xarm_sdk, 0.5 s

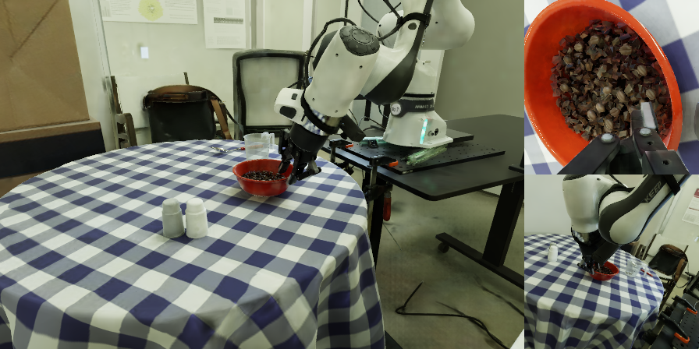R 510 136 65, 8 -51 -86, -15 84 -52, 32. Camera 851 763 347, -38 -85 -37, -91 41 0
arm.set_servo_cartesian([510.5, 135.8, 65.3, -148.9, -0.6, -170.0])
arm.set_gripper_position(309)

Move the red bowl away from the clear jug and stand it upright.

arm.set_servo_cartesian([515.7, 133.4, 52.7, -149.7, 0.0, -170.2])
arm.set_gripper_position(305)
